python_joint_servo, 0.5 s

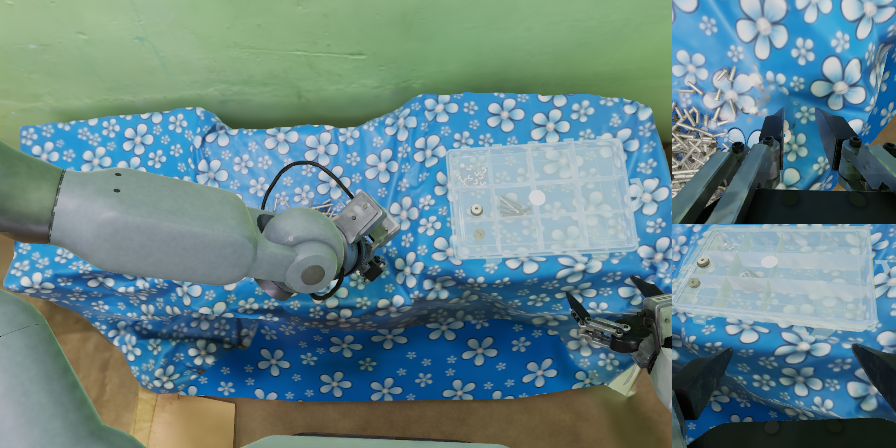R joints -123 69 70 135 29 -28 -29, 294 -329 105, 78 22 -59, 26 -97 -3, 101. L joints 135 58 -78 -124 -125 22 -35, 349 8 69, 22 -28 -93, -75 -66 2, 27. Camera 140 2 873, 31 9 -95, 2 -100 -9
right.servo_j([-2.140, 1.206, 1.220, 2.363, 0.502, -0.497, -0.511])
right.gripper.move(0.101)
left.servo_j([2.362, 1.014, -1.370, -2.171, -2.187, 0.381, -0.612])
left.gripper.move(0.027)

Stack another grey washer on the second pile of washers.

left.servo_j([2.407, 0.968, -1.313, -2.166, -2.128, 0.350, -0.597])
